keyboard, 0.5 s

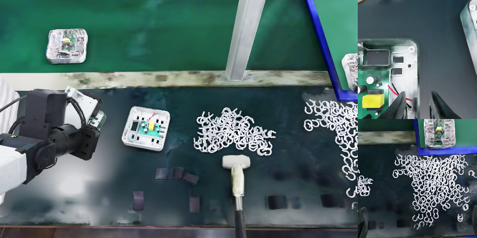R 371 405 250, 2 88 47, 100 -1 -2, 98. L -216 678 290, 21 84 50, 92 0 -39, 24. Camera 712, -2 90 43, 100 2 0

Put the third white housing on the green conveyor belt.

L> f4 s1
